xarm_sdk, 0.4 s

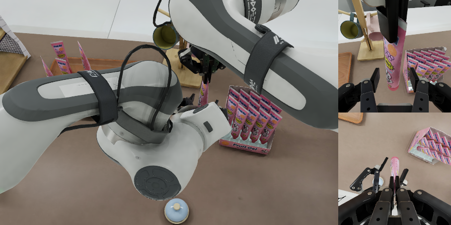R 462 -22 339, 1 -1 -100, 30 -95 1, 5. L 463 -25 248, 85 -20 -49, -23 -97 0, 57. Camera 2 2 851, 57 7 -82, 12 -99 -1
right.set_servo_cartesian([461.8, -22.2, 338.8, 179.6, -0.2, 17.7])
right.set_gripper_position(48)
left.set_servo_cartesian([462.5, -25.1, 247.6, 179.5, -60.5, -13.0])
left.set_gripper_position(555)

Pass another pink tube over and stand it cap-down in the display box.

right.set_servo_cartesian([469.0, -24.9, 337.8, 179.8, 0.0, 18.0])
right.set_gripper_position(3)
left.set_servo_cartesian([451.1, -20.9, 253.4, 179.5, -60.5, -12.8])
left.set_gripper_position(560)
